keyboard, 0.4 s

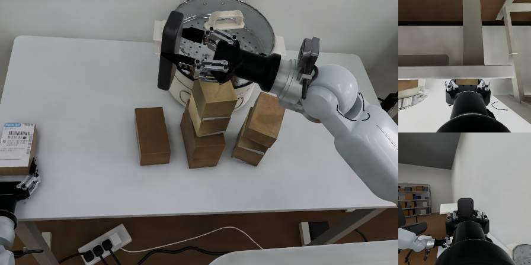R 27 478 494, -97 -1 24, 24 0 97, 62. L -319 906 457, -10 25 96, -99 0 -11, 73. Camera 915, 13 83 54, 99 -16 0

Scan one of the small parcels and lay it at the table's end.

R> x40 L> d1 z10
